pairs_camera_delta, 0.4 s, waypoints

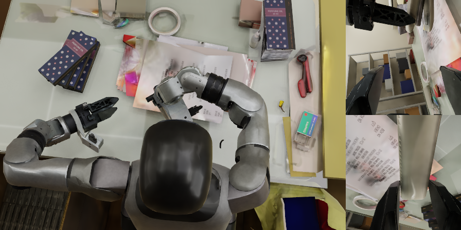R -27 -43 1131, -13 6 99, -85 50 -15, 30. L -151 -25 1101, 85 -40 34, -20 34 92, 62. Camera 1166, 0 -33 -95

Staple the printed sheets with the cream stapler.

R: position x=-41 y=+35 z=+10 rotation rx=+1.4 ry=+6.6 rz=+23.4 grip=-30 | L: position x=-68 y=-31 z=-13 rotation rx=-0.9 ry=-6.3 rz=-4.9 grip=+1
